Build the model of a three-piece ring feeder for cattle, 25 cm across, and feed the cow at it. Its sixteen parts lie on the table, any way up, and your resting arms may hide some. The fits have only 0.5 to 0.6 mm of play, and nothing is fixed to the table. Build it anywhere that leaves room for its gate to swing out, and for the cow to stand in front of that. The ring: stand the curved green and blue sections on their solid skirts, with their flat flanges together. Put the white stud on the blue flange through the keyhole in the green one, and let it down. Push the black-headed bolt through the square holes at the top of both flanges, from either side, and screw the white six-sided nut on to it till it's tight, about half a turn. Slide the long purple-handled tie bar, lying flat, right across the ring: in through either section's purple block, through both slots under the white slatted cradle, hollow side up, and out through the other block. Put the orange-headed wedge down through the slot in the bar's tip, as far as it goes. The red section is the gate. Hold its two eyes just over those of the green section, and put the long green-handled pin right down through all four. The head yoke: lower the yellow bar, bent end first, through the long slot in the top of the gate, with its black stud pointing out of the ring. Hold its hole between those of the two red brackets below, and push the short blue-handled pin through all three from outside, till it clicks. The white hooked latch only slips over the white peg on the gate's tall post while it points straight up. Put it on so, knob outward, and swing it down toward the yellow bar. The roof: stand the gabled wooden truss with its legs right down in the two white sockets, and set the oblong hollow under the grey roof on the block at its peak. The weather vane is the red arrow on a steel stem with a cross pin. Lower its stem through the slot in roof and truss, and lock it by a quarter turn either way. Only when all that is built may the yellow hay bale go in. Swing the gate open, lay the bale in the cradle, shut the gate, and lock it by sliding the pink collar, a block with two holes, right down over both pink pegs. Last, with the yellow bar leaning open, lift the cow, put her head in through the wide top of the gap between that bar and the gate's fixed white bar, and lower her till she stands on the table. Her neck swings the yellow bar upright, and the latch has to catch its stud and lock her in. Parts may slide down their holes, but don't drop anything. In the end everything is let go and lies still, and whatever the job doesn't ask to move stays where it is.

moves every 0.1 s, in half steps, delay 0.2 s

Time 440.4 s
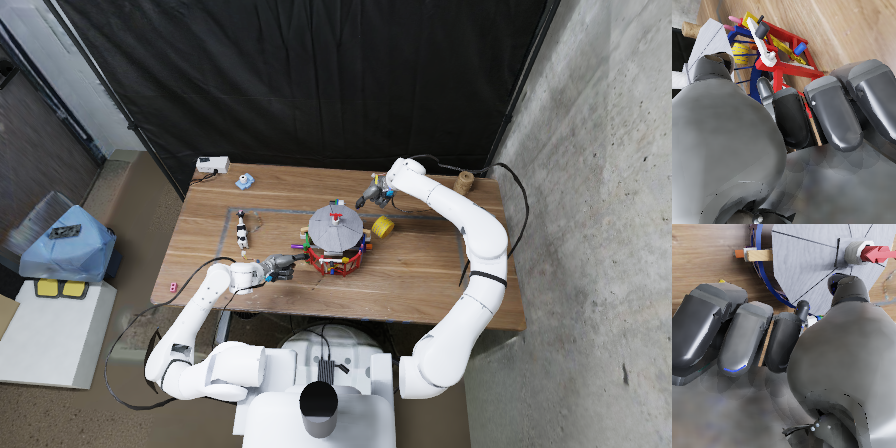C559 R524770430451574454457434439030e589689347 L475790386598514512484596523031e386764290

R530528509481524525500 L522546451477484475500
R530530509481524527500e518550497 L522550459479484475500
R532530509481526527500e518550497 L524554465481484477500e516512447
R530532509481526527500 L536544488485490483500e513512487
R530534509481524525500 L546532508490496492500
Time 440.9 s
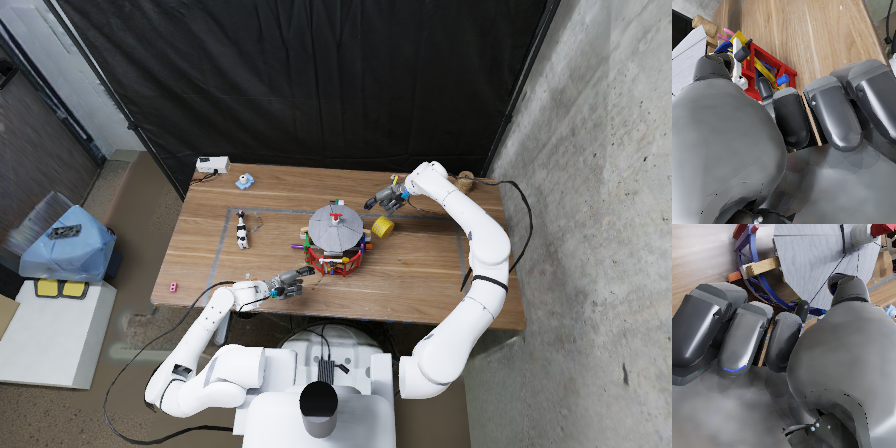C559 R531776432427553456464416459030e593699347 L481800378597496526503600506031e389767279

R530536509481524525500 L533510517
R530538507481524525500 L515496511
R530542507483524525500 L502498506e488488507
R528546507483526525500 Le484484507
R526554507481526525500
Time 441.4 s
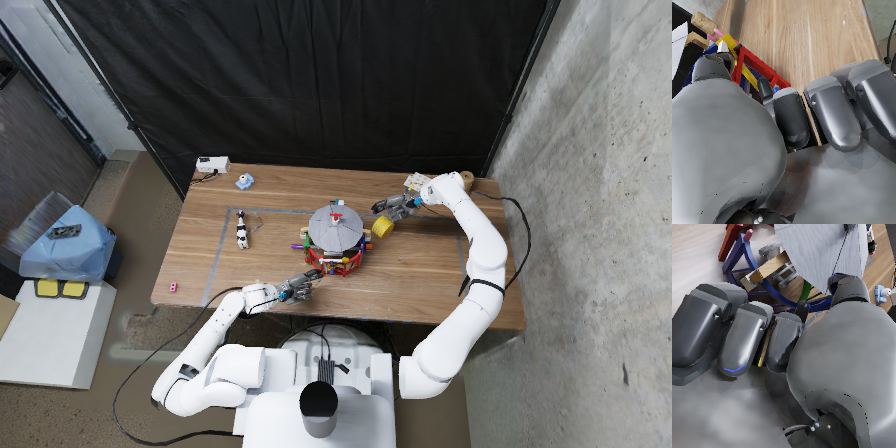C559 R538784434410528467477405480030e594710347 L486804379596494528506600502031e391770280

R522558505481524527500
R514560503483520523500
R510556502487516517500
R504544502491514512500 Le482482507
R502524502494508508500 Le480478507
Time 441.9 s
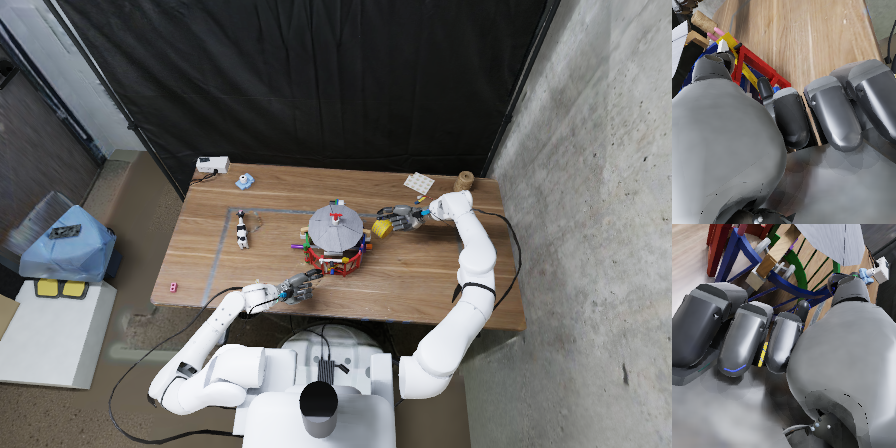C559 R543796435402506482495400497030e591721347 L486804379596494528506600502031e389768281

R494518498498504504500
R486516499
R484516497
R486514499498500502500
R486512499 Le484482505
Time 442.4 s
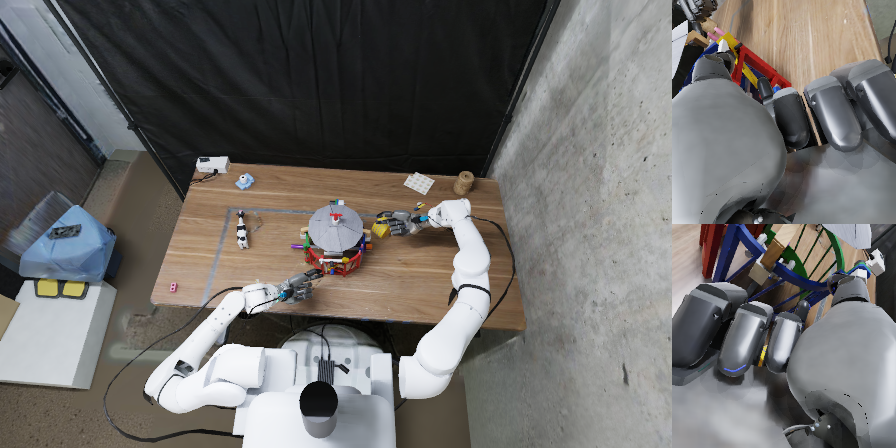C559 R542801435401502486498400499030e590726347 L486804379596494527506600502031e387766282

R488512499498502502500 Le484480507
R488512499
R490510496
R494506498
hold
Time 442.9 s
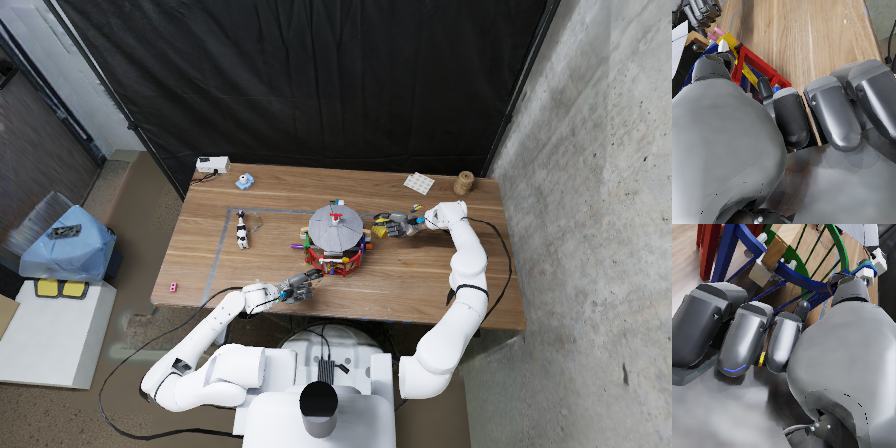C559 R539804434401501487499400500030e589727348 L486804379596494528506600502031e386764283

hold
hold
hold
hold
hold
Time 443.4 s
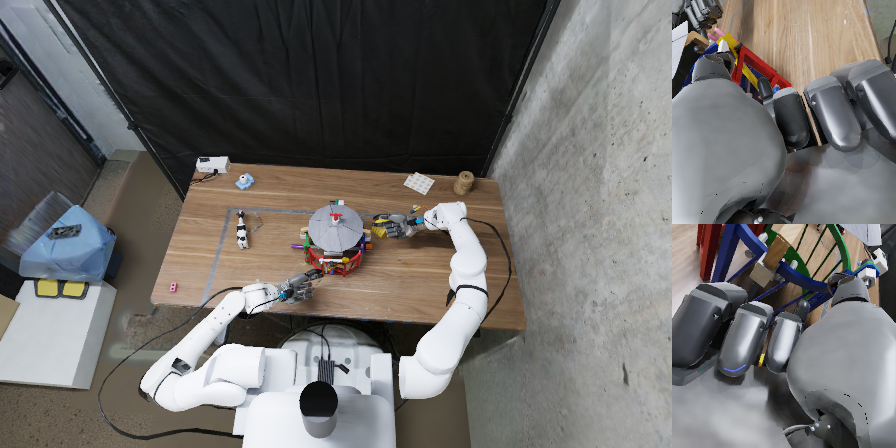C559 R539804434401501487499400500030e588728347 L486804379596494528506600502031e385764283

hold
R484508499
R468518497500500502500
R460522494
R466522494
R474516495
R480512497
R482510497
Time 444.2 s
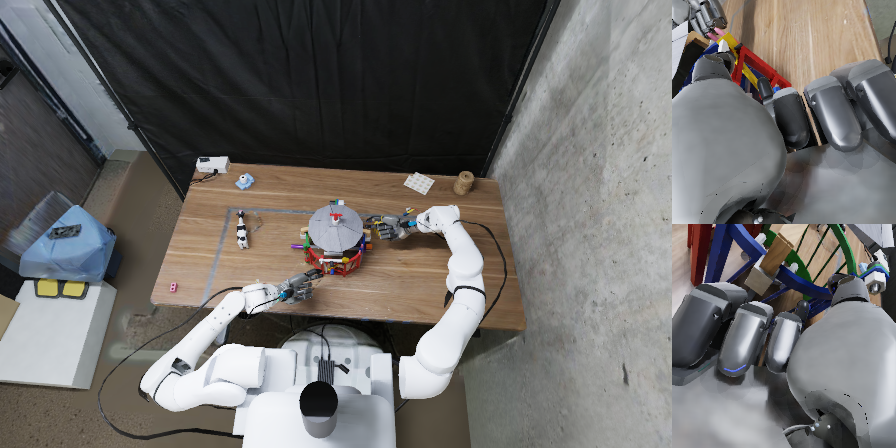C559 R532808434401500487500400500030e587730347 L486804379596494528506600502031e385764283

R484510497
R486508497
R486508497
R486508497
R486508497
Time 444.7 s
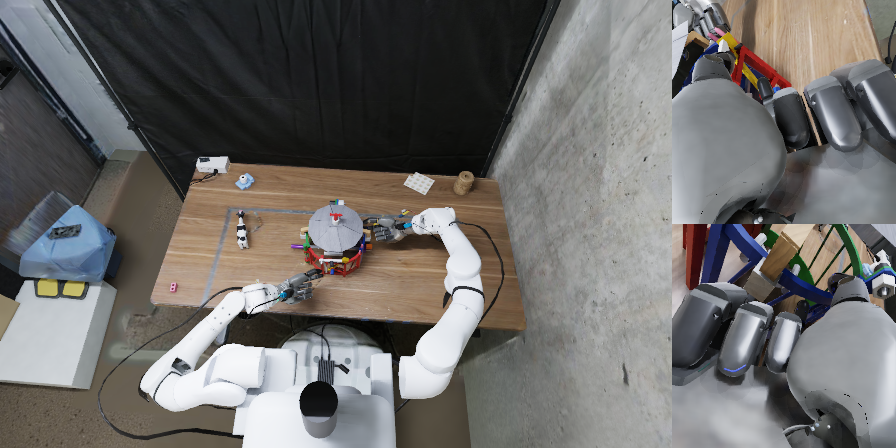C559 R528810434401500487500400500030e586732347 L486804379596494528506600502031e385764283

R492504498500498500468
R496502498500498500468
R500500500500500500492
R500500500500500500492
R500498500500500500492
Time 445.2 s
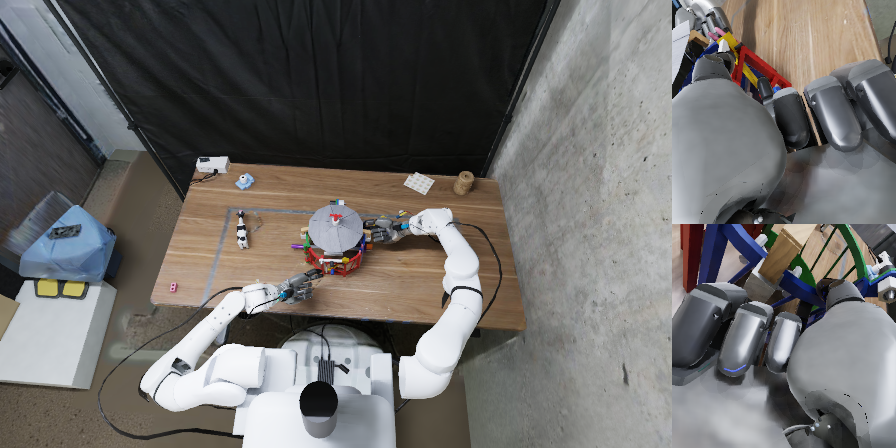C559 R526812433401500486500400500010e586732348 L486804379596494528506600502031e386765284

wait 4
L513500511500498502500
L527500525498496506500
L534494533498496504500
L532490533498496502500e510508550
L523494525e500496544
L517498519
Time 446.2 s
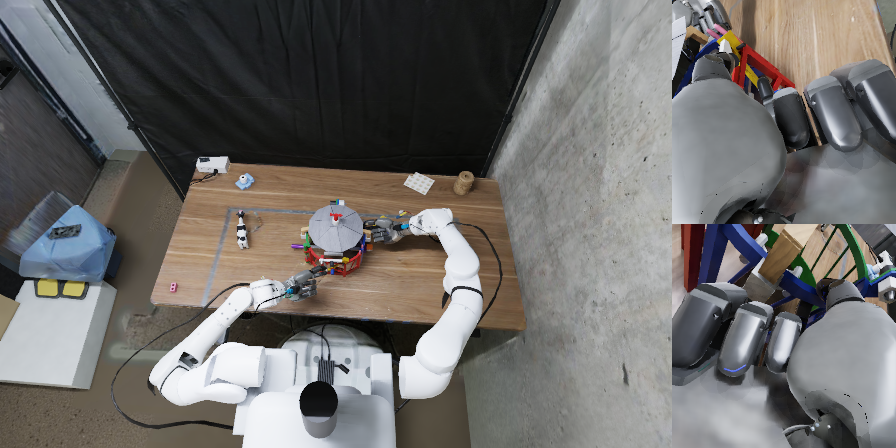C559 R527812433401500486500400500010e586732348 L492804383595497531503600500031e389767289

L513500515
L511500516
L511500512500498502500e493486528
L511500512e489480531
L510500510
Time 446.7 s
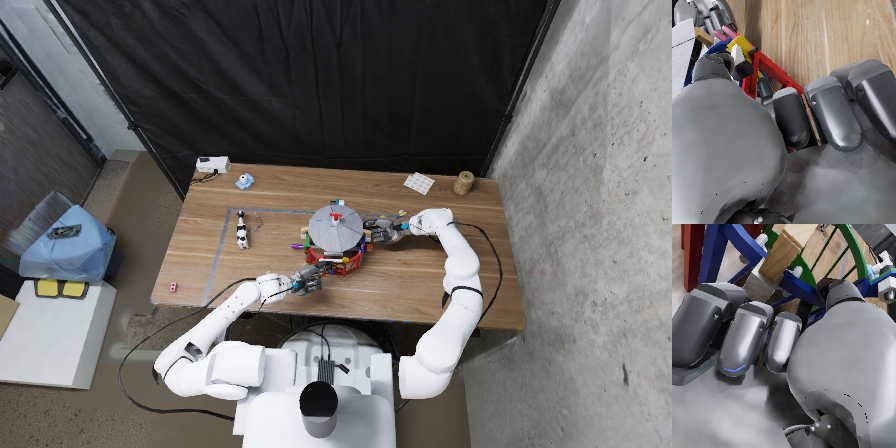C559 R527812433401500486500400500010e586732348 L495803387595498532502600499031e390767296

L510498510
L504500508500500500468
L502500504500500500468e496492510
L500502500500500500491e494492508
L500502500500500500491
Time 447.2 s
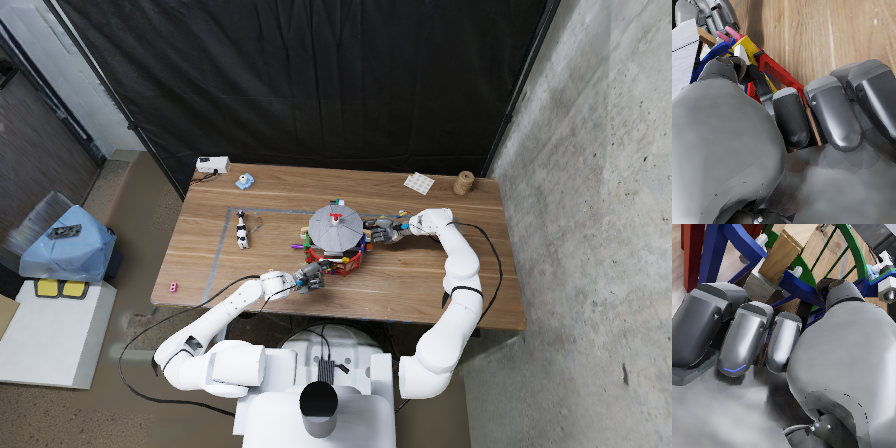C559 R527812433401500486500400500010e586732348 L497803389595499531502600500012e389766300

L500502500500500500491
hold
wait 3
L492500490500510500509
L485498481500518500500
L471498475500526502500
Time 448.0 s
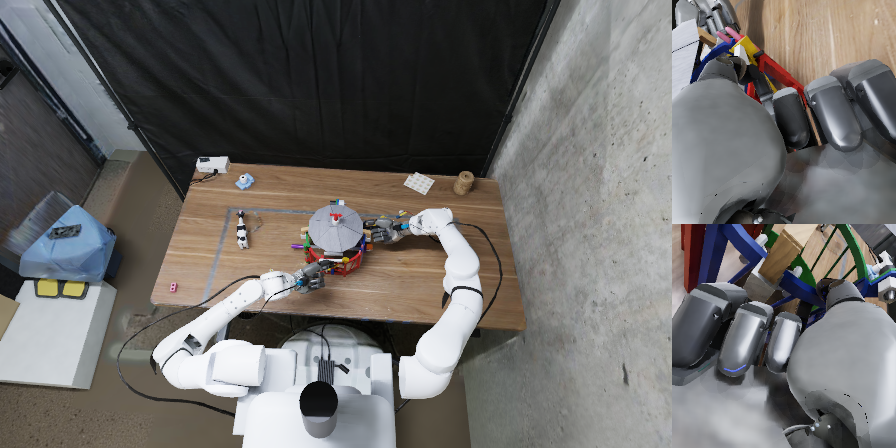C559 R527811433401500486500400500010e586732348 L497803388596498529502600500012e387762301

L463496474500530502500e461434516
L455498474502534502500e465434520
L451498476502536504500
L447498482500536504500
L445498486502536502500
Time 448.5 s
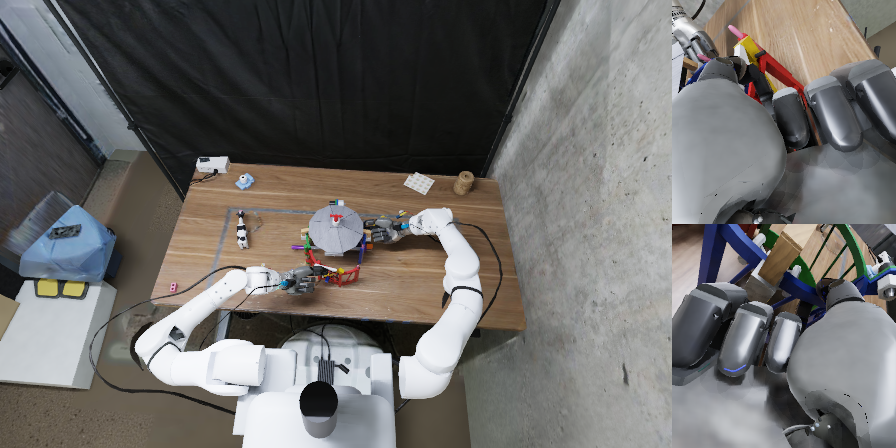C559 R526811433401500486500400500010e586732348 L489803380600498501502600499012e380752304

L444498493502536502500
L442498495500536502500
L442496501500536502500
L446496504500534502500
L450496508500532502500
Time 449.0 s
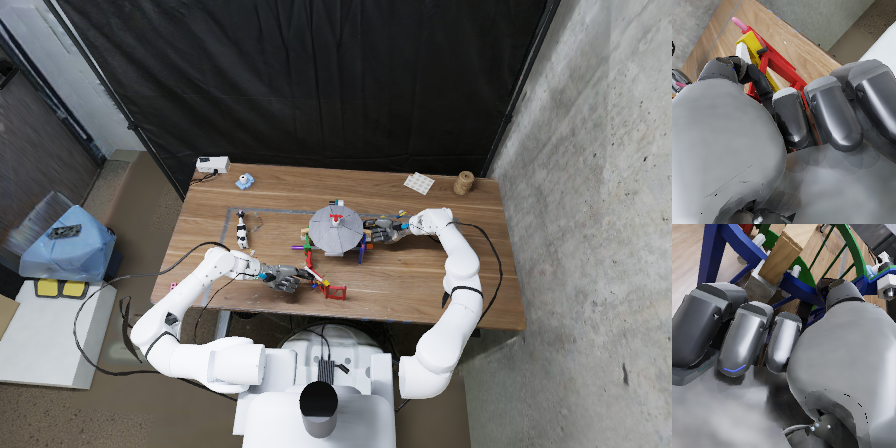C559 R526811433401500486500400500010e586732348 L476803375594499466501600500012e380746311

L456496510500528500500
L472496511500516500500
L476496511502514502500
L474498511502516502500
L480496511502514500500
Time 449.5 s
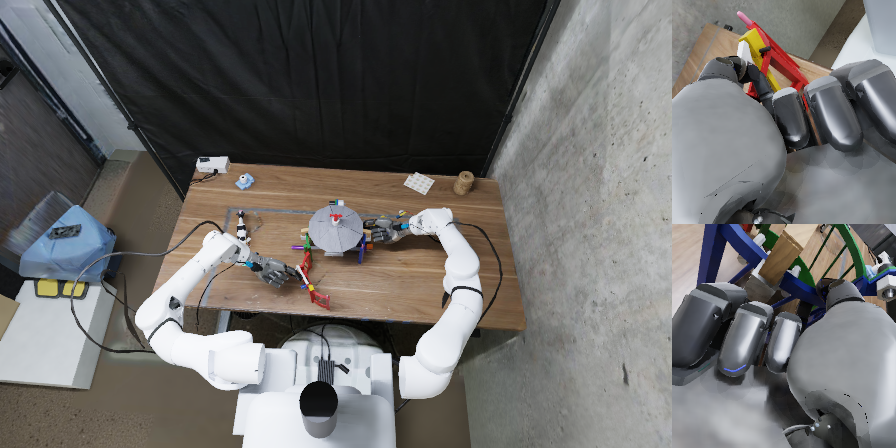C559 R526811433401500486500400500010e586732348 L466803375584499447501600499012e382742320

L484496511502512500500
L486496511502510500500
L486496511500510500500
L490496508500506500500
L490498508502506500500
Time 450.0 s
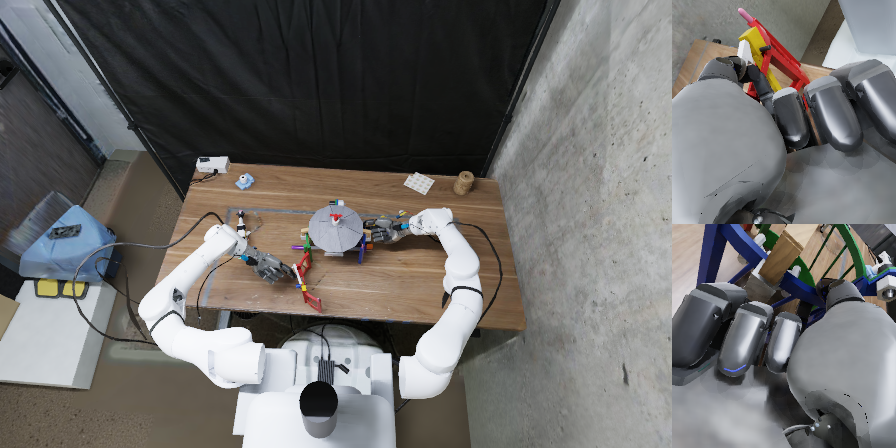C559 R526811433401500486500400500010e586732348 L462803376578499437500600499012e383740324

L488498509502508500500
L490498508502508500500
L494498506
L498498506
L500498504
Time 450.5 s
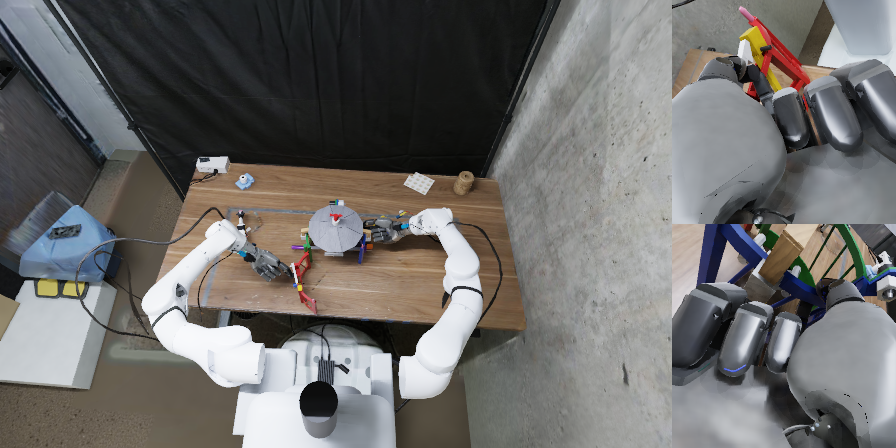C559 R526811433401500486500400500010e586732348 L460803377574499433500600499012e384740327

L500498504
L500498504
L500498504
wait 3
R498500500500500500527
R498500500500500500527
R498500500500500500519
hold
hold
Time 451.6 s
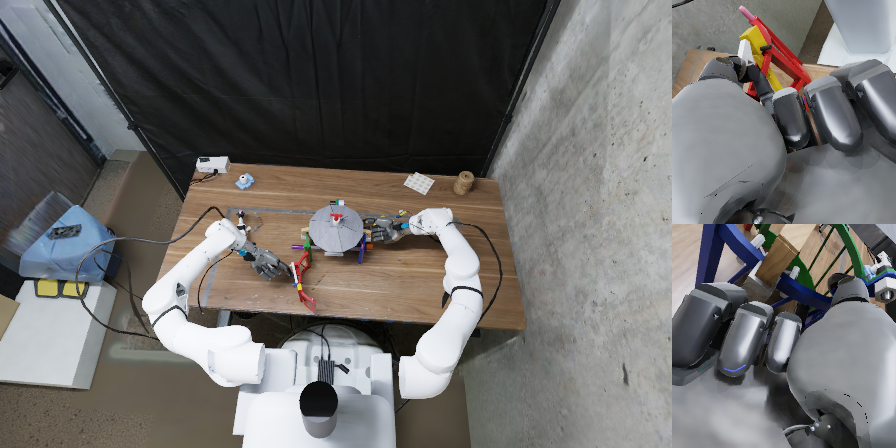C559 R526811434401500487500400500031e586732348 L460803378574499433500600500012e385739327

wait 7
R526486503
R550472506
R555470514508494492540
R543480514513488483540
R523484511519482479527
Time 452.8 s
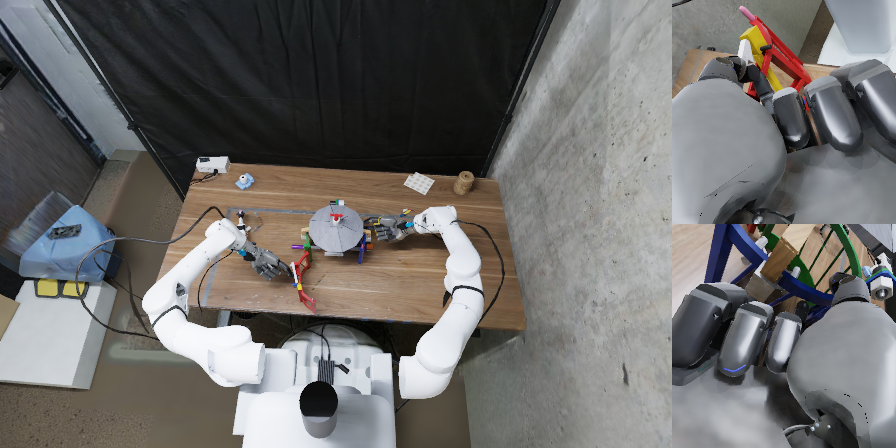C559 R533808434401502484498400499052e587730348 L460803378574500433500600500012e385739327

R510488508521480477510
R506490506521478479500
R506492504519476479500
R506492504519476479500
R502490504521476479500
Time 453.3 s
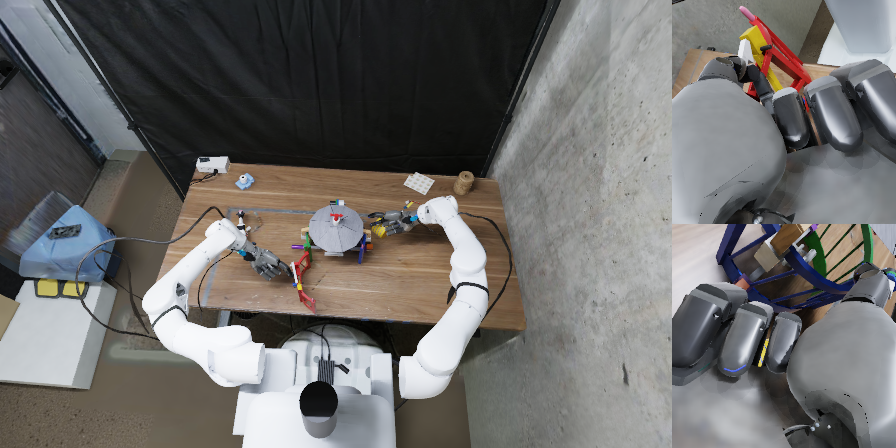C559 R537807435408526469480404480077e588723349 L460803378574500433500600500012e385739327

R504492504521476479500
R506494504519476479500
R506494504519474479500
R504494504521474479500
R502494504521474481500
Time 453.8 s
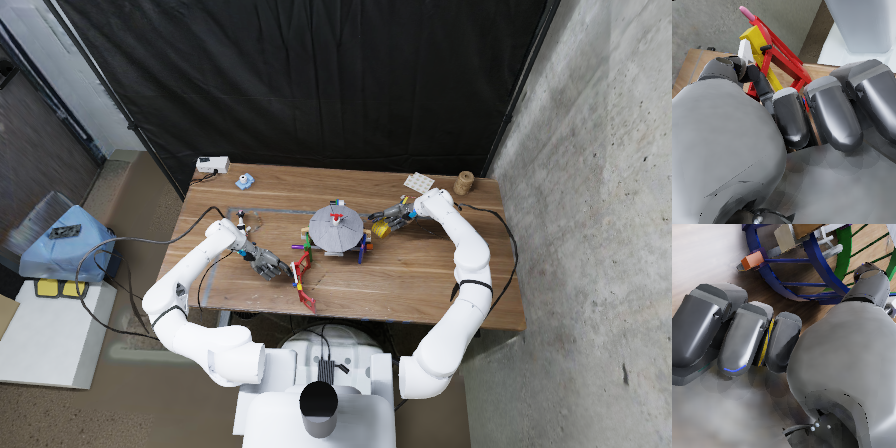C559 R539806436424549457469414459077e590718349 L460803378574500433500600500012e385739327

R504494502519474481500
R506494504519474481500
R504494504519474481500
R504496502519474481500
R504496502519474481500e514490493
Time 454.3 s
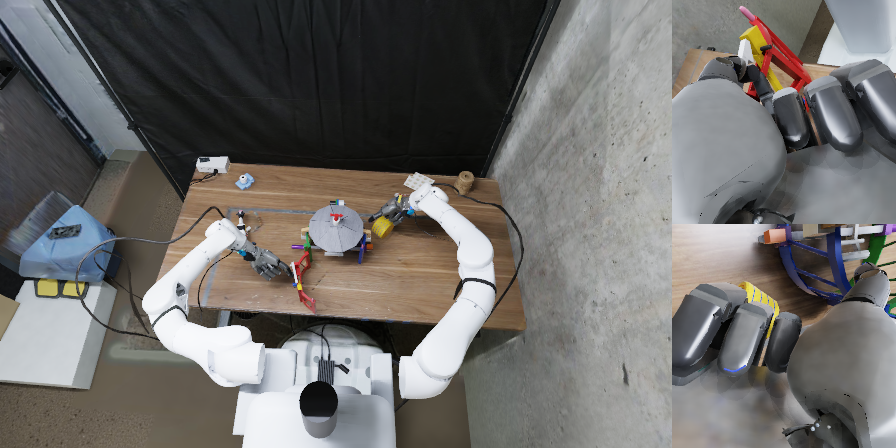C559 R540806437445569452467430437077e591713348 L460803378574500433500600500012e385739327

R504496502519474483500e514492491
R500494504519474485500
R500496502519474483500
R504496502519474481500
R504496500519472483500
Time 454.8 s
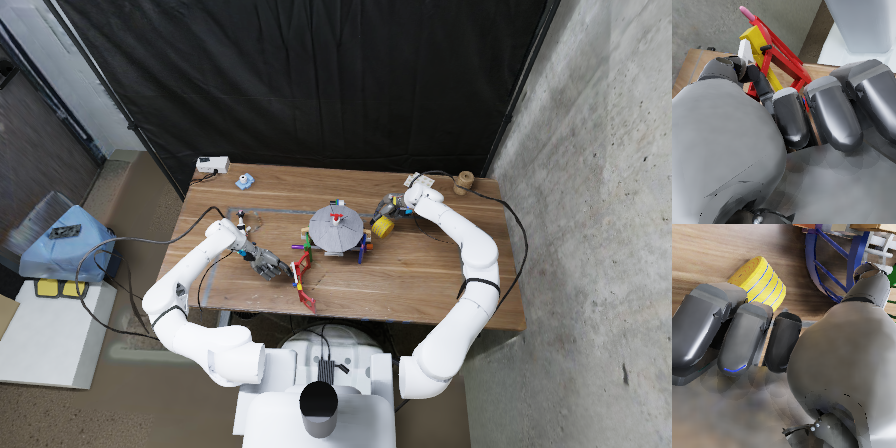C559 R541805438469584456474448419077e593710347 L460803378574500433500600500012e385739327

R504496502519472483500
R506498502519474483500
R504498500519474483500
R504498500519474481500
R504498500519472481500
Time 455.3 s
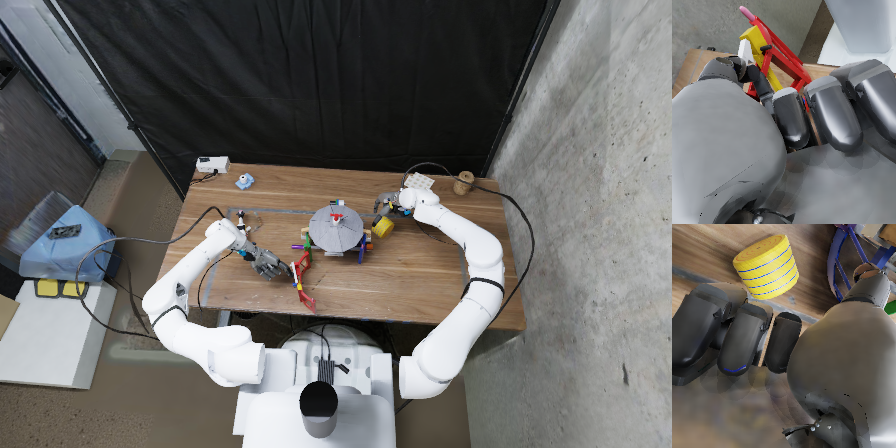C559 R542805439494594467488467407077e594707346 L460803378574500433500600500012e385739327

R504498500519472483500
R506500500517474483500
R506500500517474481500
R504500500519474481500
R504500500519474481500
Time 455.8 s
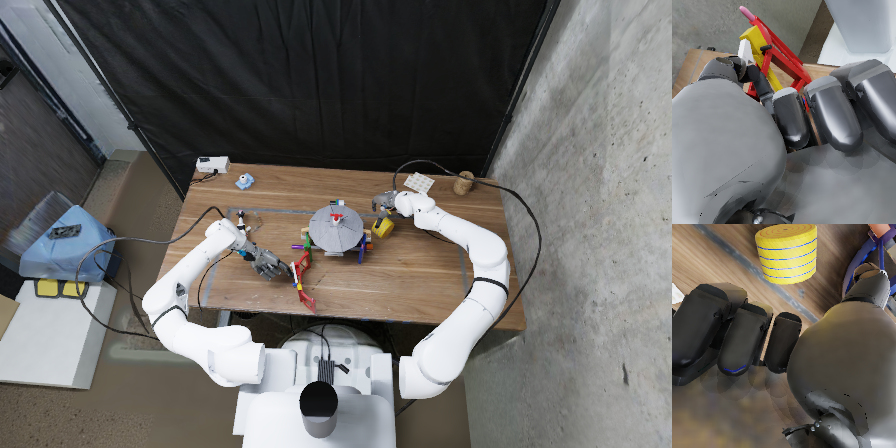C559 R543805440516598485507484402077e596704345 L460803378574500433500600500012e385739327

R506500500517474481500
R508500500517474481500e508498494
R506500500517472481500e508498494
R504502500515474481500
R506504500515474479500
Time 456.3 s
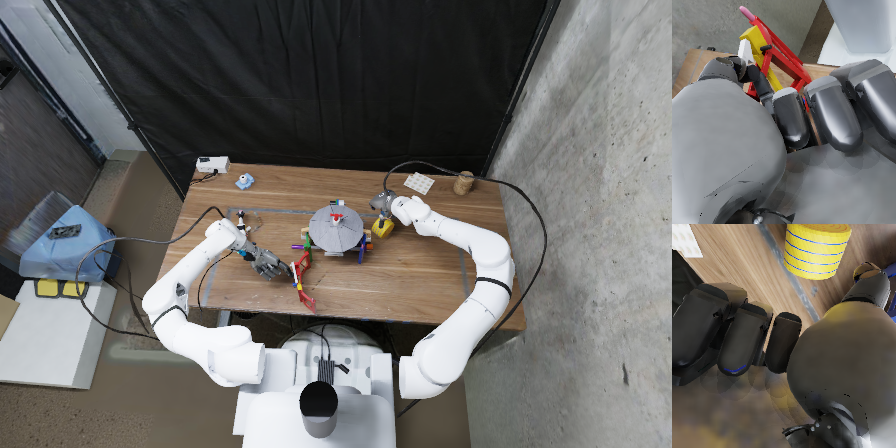C559 R545805440534594508529498404077e597701344 L460803378574500433500600500012e385739327

R506502502517474479500
R508502502517474479500
R508504502515476479500
R508504502515476477500
R508504502515476475500
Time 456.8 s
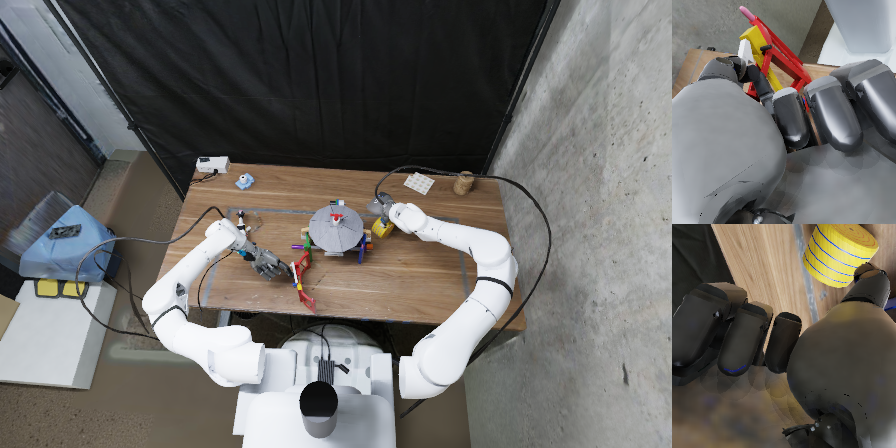C559 R546805441546583531551504414077e596699344 L460803378574500433500600500012e385739327

R508504502515476475500
R510506502513476477500
R510508502511478479500
R510514504507488486500
R508516504502496494500
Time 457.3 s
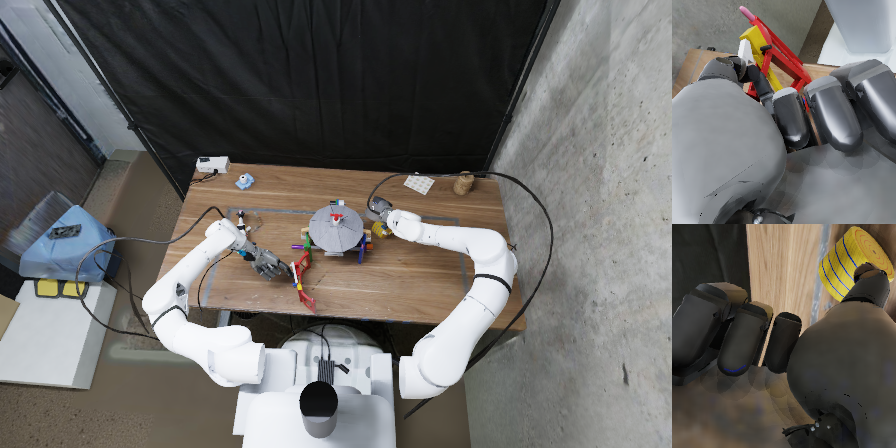C559 R547807442552568552569502428077e595698345 L460803378574500433500600500012e385739327

R508518504
R510518504
R508518504502500498500
R506518504
R506516502
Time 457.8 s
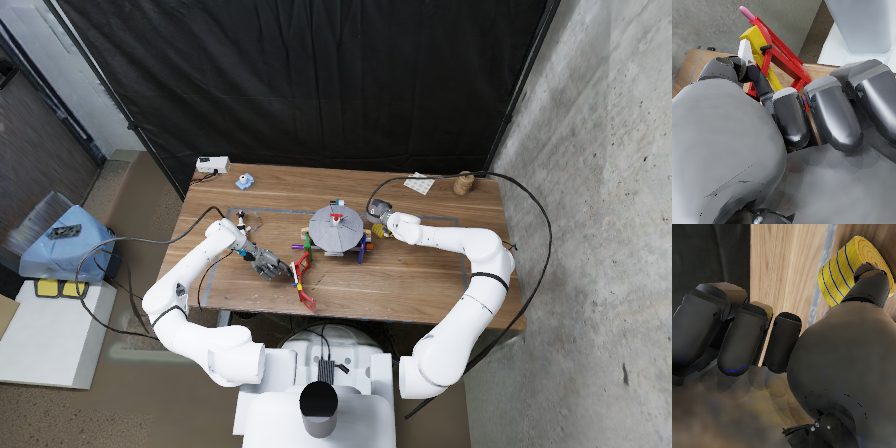C559 R549810443553565554571502429077e593699346 L460803378574500433500600500012e385739327

R506508502
R504502502
hold
hold
R506520504500498498500
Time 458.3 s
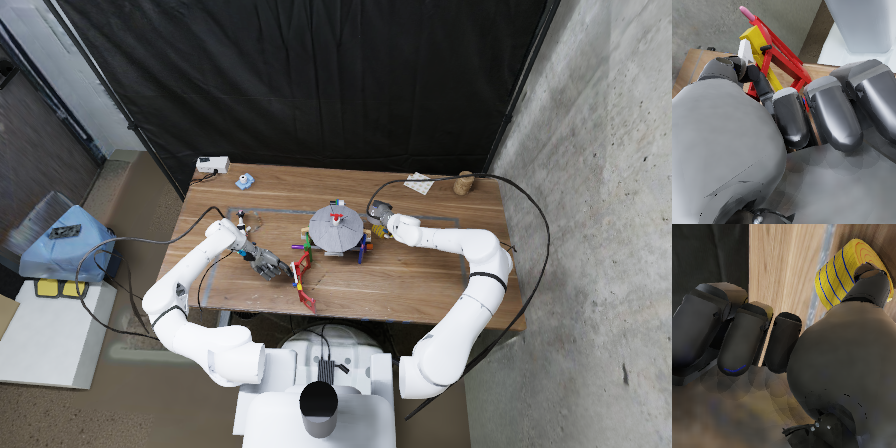C559 R549811444553565555571501429077e593701347 L460803378574500433500600500012e385739327

R510538508
R512548503
R512544501
R508532504
R508524506
R504518506
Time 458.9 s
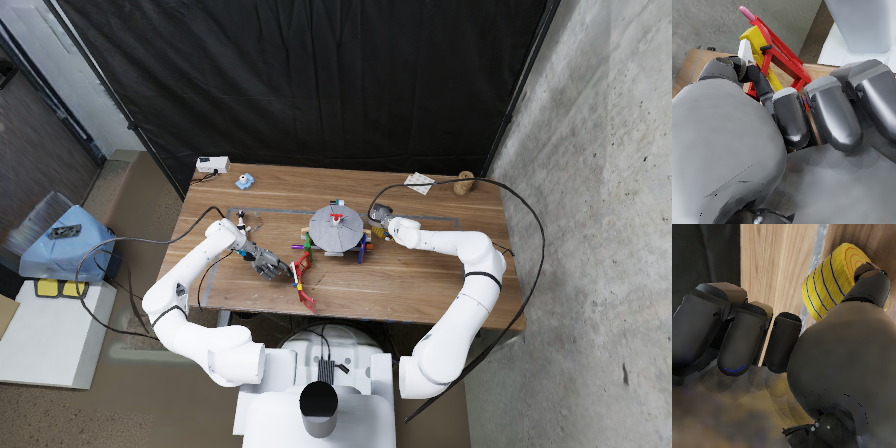C559 R552820445553565555571501430077e591706348 L460803378574500433500600500012e385739327

R504516504
R502514502
R502514502
R502514504
R502512504
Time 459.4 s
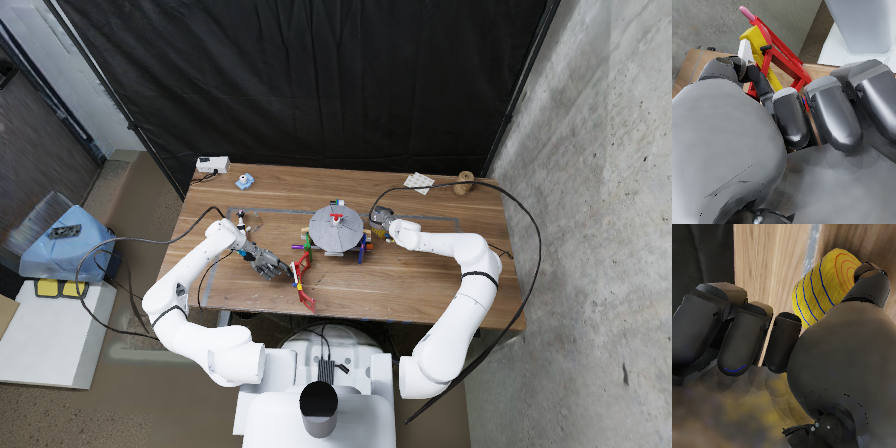C559 R553824446553564555571501430077e590709349 L460803378574500433500600500012e385739327

R502506504500500498460
R498502502500500498460
R500500500500500500460
R500500500500500500460
R500500500500500500460
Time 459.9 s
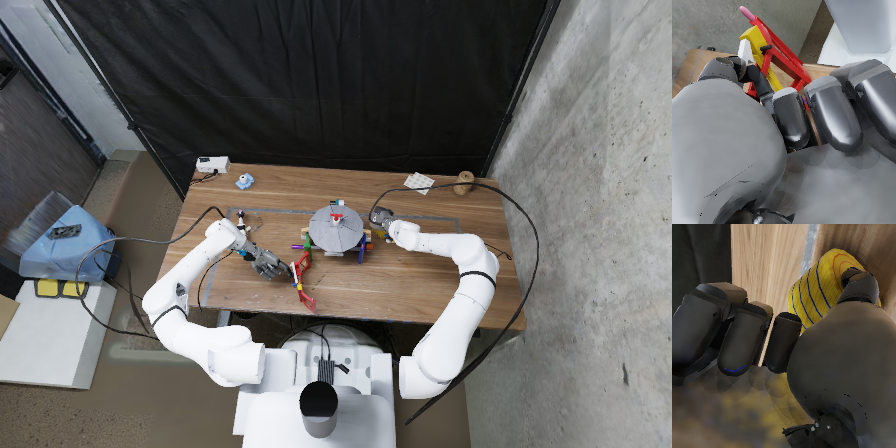C559 R553826446554564555571500430056e590710349 L460803378574500433500600500012e385739327

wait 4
R508472498
R516444495
R550424492512494495490
R579424484522490493490
R587448468520492493490
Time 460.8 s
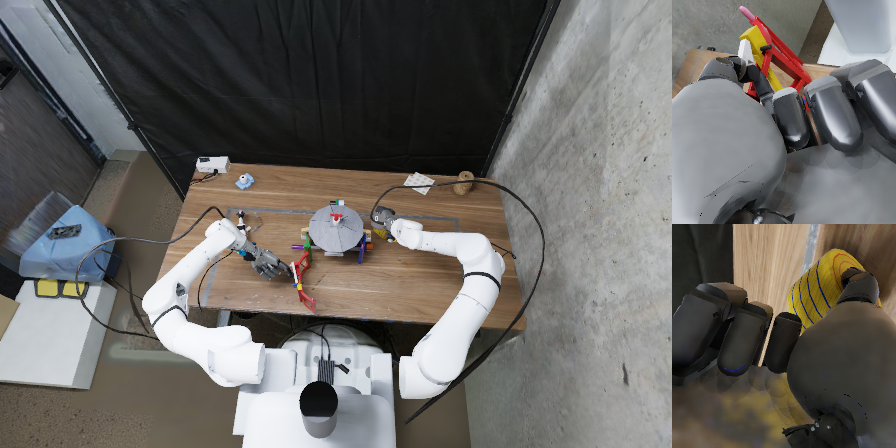C559 R556818445553562558573501432056e594706346 L460803378574500433500600500012e385739327

R572460463516492493490
R560462465518490493490
R539474482512496495490e544504454
R518480465512496495490e546514446
R502472446518490495490
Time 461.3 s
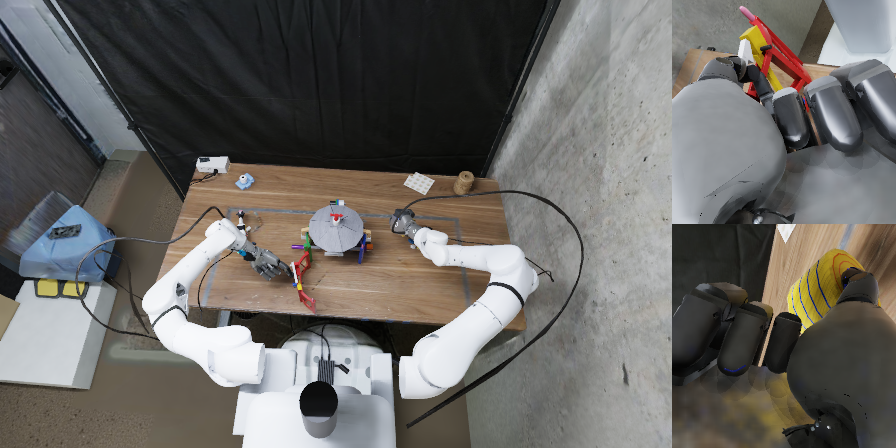C559 R573809437552549570579505439056e607699334 L460803378574500433500600500012e385739327

R499472432520490495490
R491482430520490493490
R475488431522488493490e535536440
R471494435520490493490e533546438
R473498439518492495490
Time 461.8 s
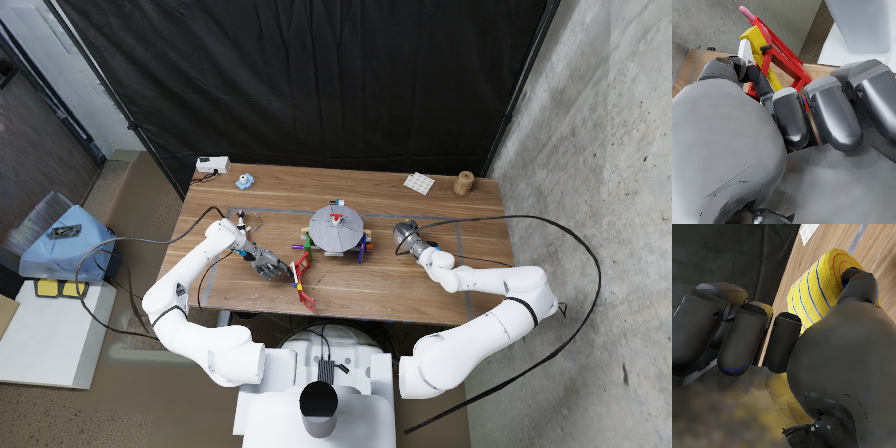C559 R570803422546530584586509450056e615703322 L460803378574500433500600500012e385739327

R463492440522488495490
R467498443518490495490e514540461
R471506439518490493490e514546455
R469496439522490493490
R467496445518490495490
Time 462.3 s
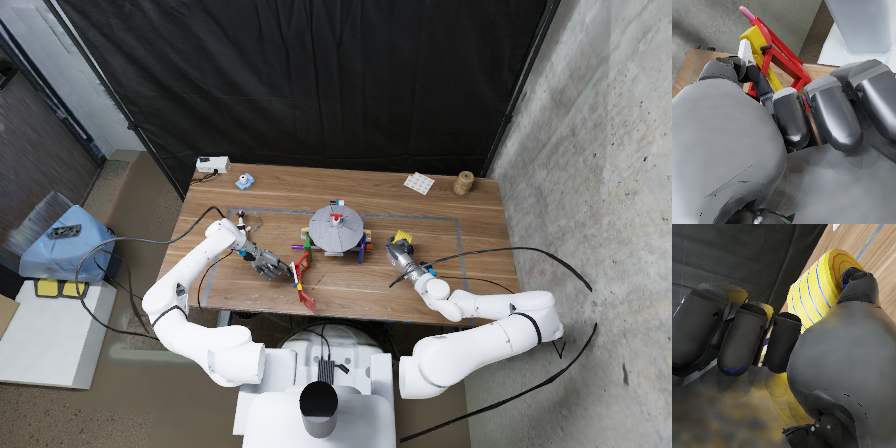C559 R563801408538510592591510461056e620712312 L460803378574500433500600500012e385739327

R464502448518490493490
R460500446522490491490
R460504450518490493490e498538492
R454510456516488493490e494540502
R450508458520488493490
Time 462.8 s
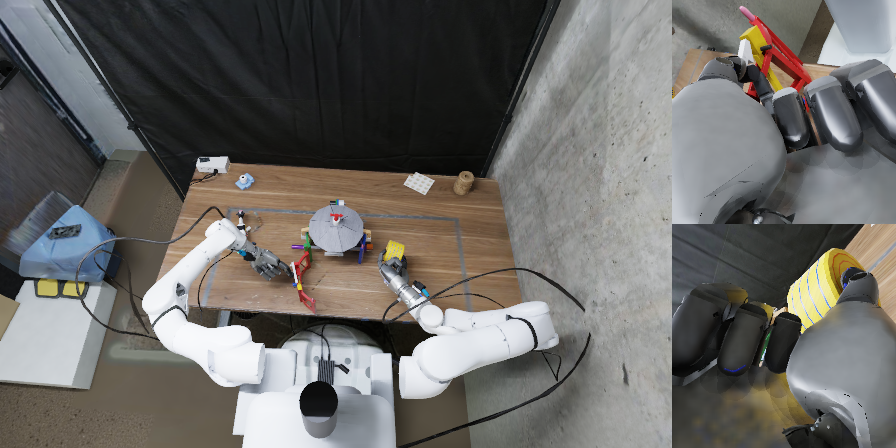C559 R552800394528490595596509473056e620721311 L460803378574500433500600500012e385739327

R444510460520488493490
R440518467518490491490
R435520471518488491490
R429520473520488493490
R455514484512492495490
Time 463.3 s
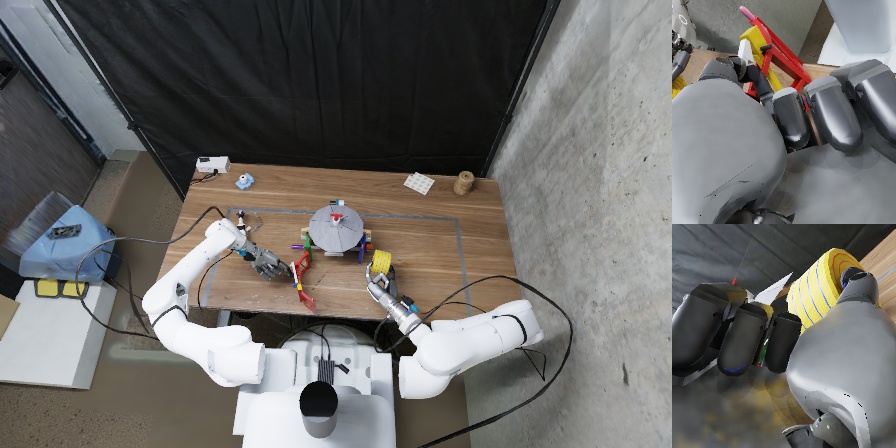C559 R539803385517471594598506484056e616731316 L460803378574500433500600500012e385739327

R453516488510492496490
R444516491514492493490
R427522487516490493490
R454514492510494498490e478538505
R460512494508496498490e482534499
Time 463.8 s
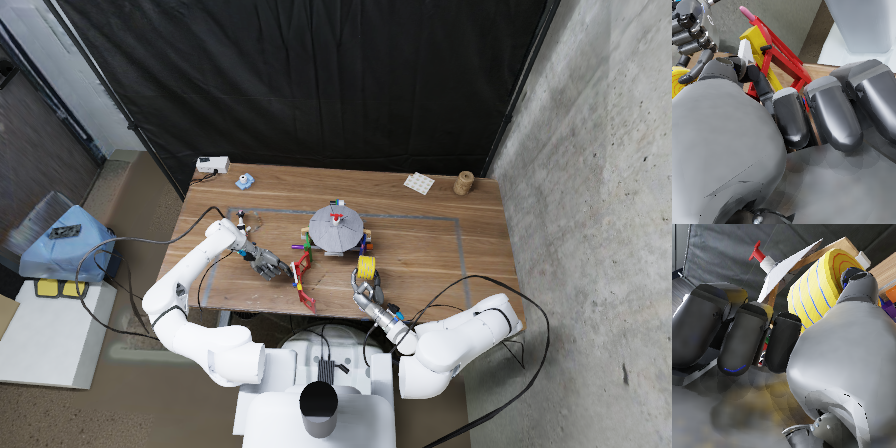C559 R525807381508459591600502492056e608741322 L460803378574500433500600500012e385739327

R460512498508496498490
R454512496508496498490
R464508498508496498490
R478504497
R484504503
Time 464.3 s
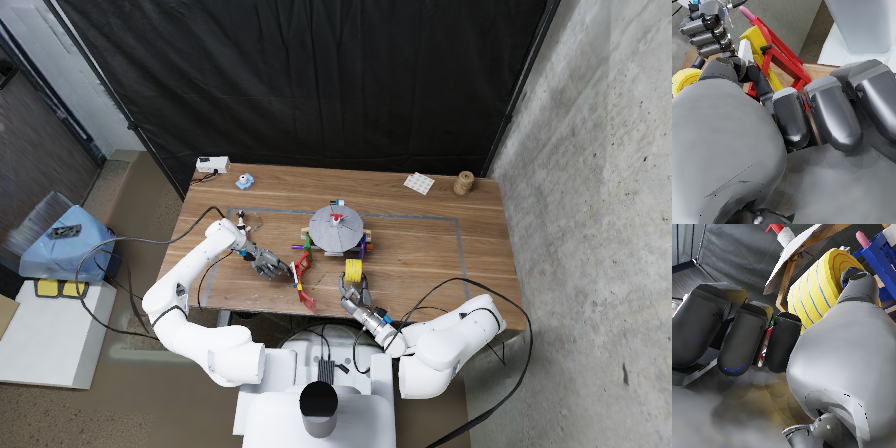C559 R515810380504453588600500496056e602749324 L460803378574500433500600500012e385739327

R482504507
R482502507
R484502507
R486504507
R486502507
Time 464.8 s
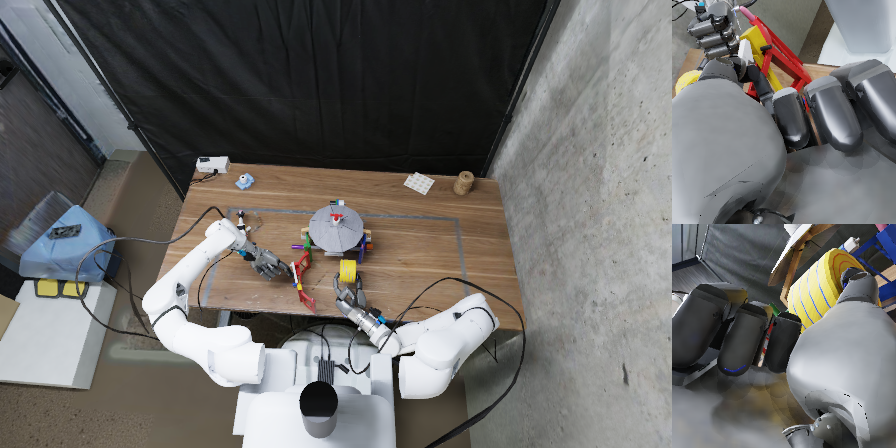C559 R511812380503453588600500496056e599752326 L460803378574500433500600500012e385739327

R486502507502500500490
R490500504
R496500502
hold
hold
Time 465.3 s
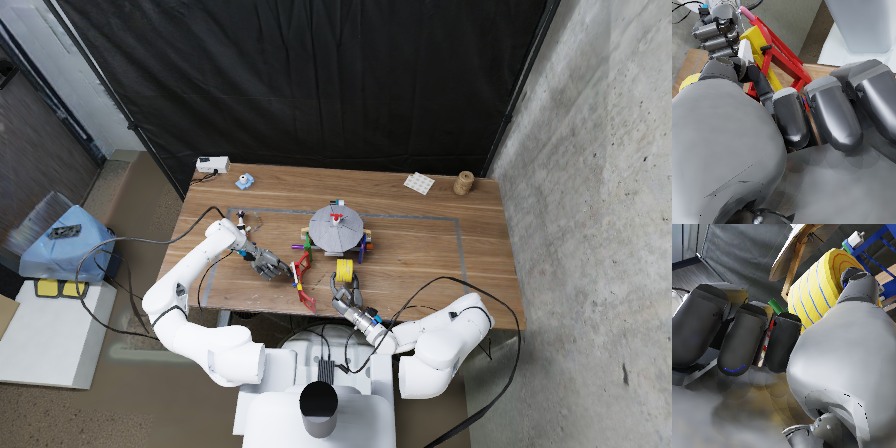C559 R509813381503452588600499496056e597753327 L460803378574500433500600500012e385739327

R500498504
R500498504
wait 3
R487498517
R475498531500500498490
R464494544502498496490
R462492550
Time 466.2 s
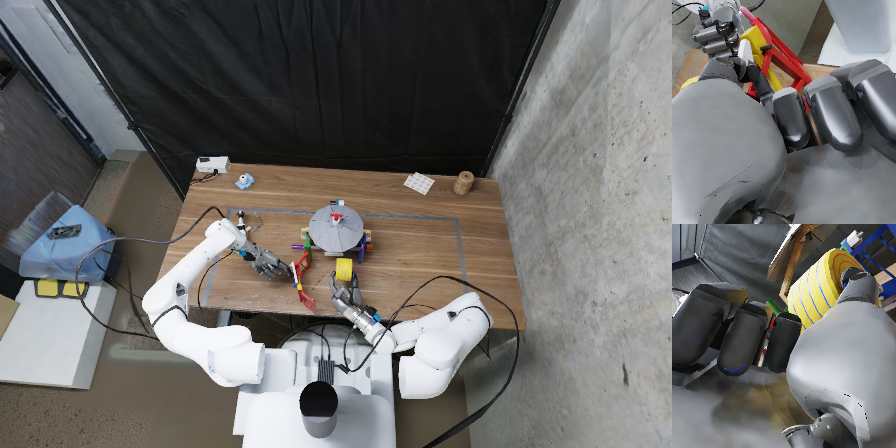C559 R507813384503453588600499496056e596753328 L460803378574500433500600500012e385739327

R467490558502500496490
R473492559
R483494563
R489496565
R495498562
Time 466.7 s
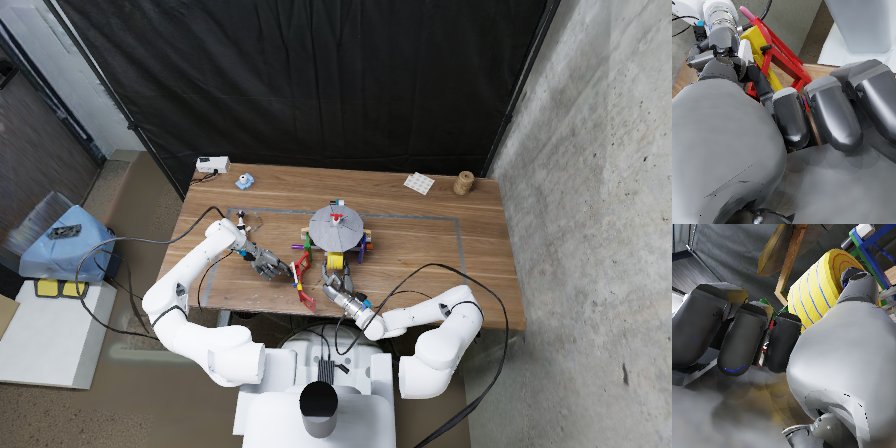C559 R499812397502453588600496496056e590753333 L460803378574500433500600500012e385739327

R497500558
R500504552e477496519
R502508544e479496517
R499506526
R499510518
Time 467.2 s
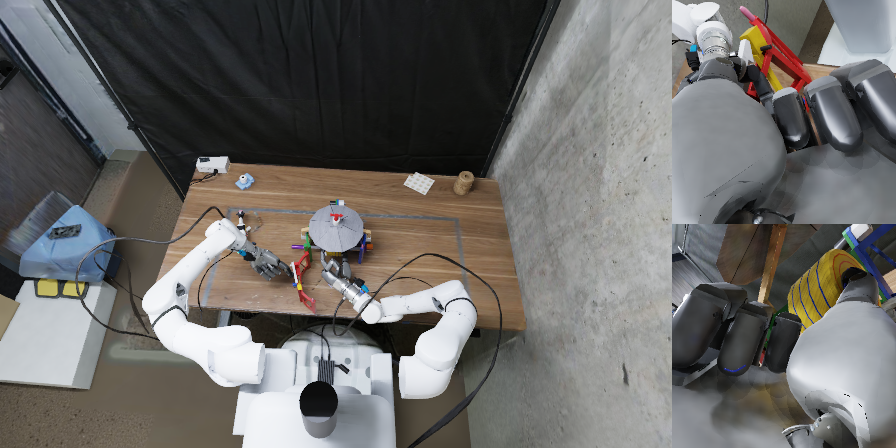C559 R499813411502452588600497495056e585753336 L460803378574500433500600500012e385739327

R499512518
R501512518
R501512512
R500514506
R500516504
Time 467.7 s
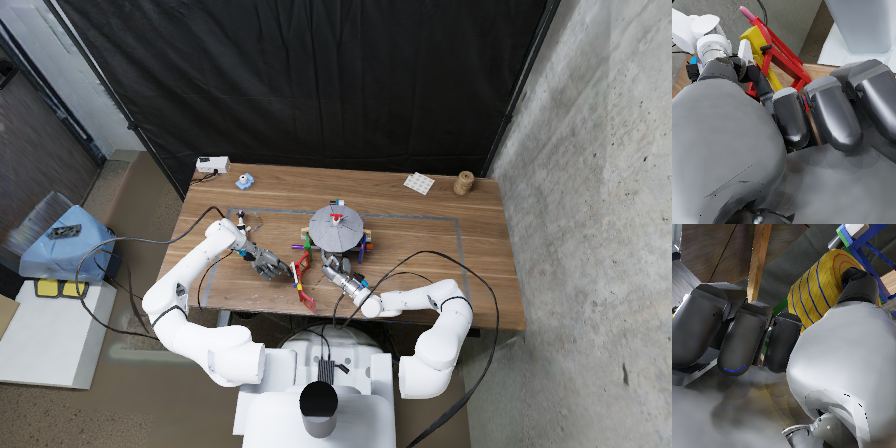C559 R499816415502452588600496496056e582754337 L460803378574500433500600500012e385739327

R500510504
R498510502
R498512500
R498512498
R500506498500498498532
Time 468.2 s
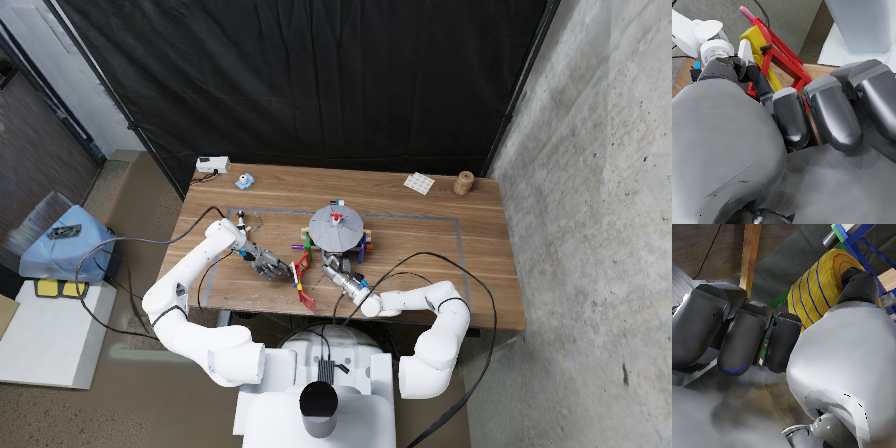C559 R499819416502452588600496496056e580756337 L460803378574500433500600500012e385739327

R498502500500498500532e496494506
R500500500500500500525
R500502498500500498505
R502504498
hold
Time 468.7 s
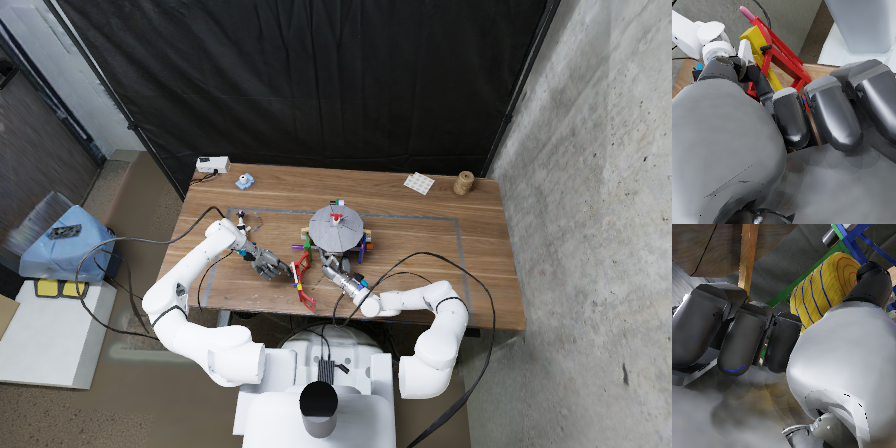C559 R499819416502452587600496496082e579757337 L460803378574500433500600500012e385739327

hold
hold
hold
hold
hold
